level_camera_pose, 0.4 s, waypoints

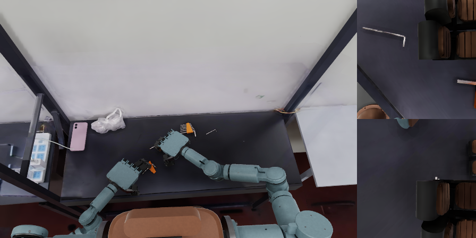R -33 1257 442, 17 96 -22, 37 -27 -89, 78, tips -75 -64 115, -95 -153 119, -72 -167 115, -14 -82 62, 6 -92 54. L -175 1251 316, -3 98 -18, 20 18 96, 117, tips -80 58 118, -105 188 105, -81 201 100, -12 82 61, 8 92 53. Camera 1284, 1 89 45, 100 -1 0
R492814360517596478537473411078t500500500i500500500m500500500r500500500l500500500 L456813329497598482520518596117t500500500i500500500m500500500r500500500l500500500

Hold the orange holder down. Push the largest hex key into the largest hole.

R492814360518596477537472411077t501499499l500500499 L456813330497598482520518596117t499500500m499501499
